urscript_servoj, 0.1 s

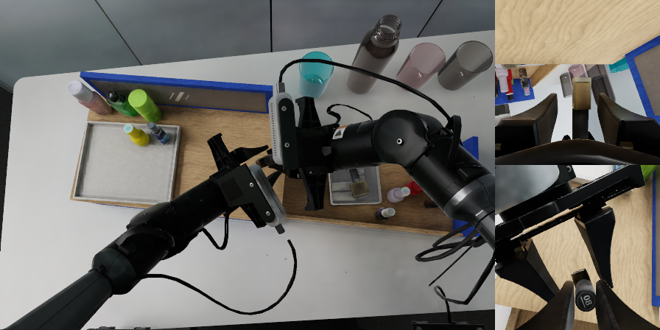R joints 28 102 -75 43 49 -94, 332 -12 215, 11 65 -75, 98 3 18, 16. L joints -32 100 -45 44 -21 -15, 334 3 174, 51 -66 -55, 85 45 26, 42. Camera 196 -1 780, 22 6 -97, -4 -100 -7
servoj([0.4851, 1.7832, -1.3026, 0.7576, 0.8560, -1.6369]) # right
rq_move(215) # right
servoj([-0.5654, 1.7483, -0.7900, 0.7739, -0.3723, -0.2553]) # left
rq_move(149) # left

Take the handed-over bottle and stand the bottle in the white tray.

rq_move(231) # right
servoj([-0.5536, 1.7696, -0.8031, 0.8238, -0.3901, -0.2902]) # left
rq_move(185) # left
